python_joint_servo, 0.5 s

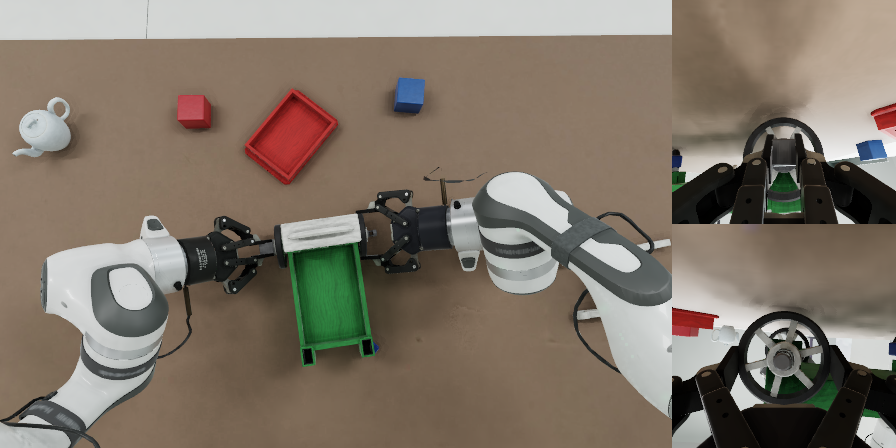R joints -15 29 34 -119 75 129 36, 530 -43 44, -4 91 -40, -99 -9 -10, 80. L joints 23 9 -47 -135 -77 146 -47, 507 130 49, 17 -73 -66, 99 14 10, 21. Camera 454 0 873, 12 0 -99, -1 -100 0
right.servo_j([-0.267, 0.509, 0.601, -2.075, 1.307, 2.257, 0.628])
right.gripper.move(0.080)
left.servo_j([0.403, 0.154, -0.820, -2.364, -1.344, 2.547, -0.825])
left.gripper.move(0.021)

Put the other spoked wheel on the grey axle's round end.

right.servo_j([-0.244, 0.527, 0.593, -2.056, 1.273, 2.265, 0.677])
right.gripper.move(0.039)
left.servo_j([0.414, 0.215, -0.795, -2.341, -1.306, 2.504, -0.806])
left.gripper.move(0.000)
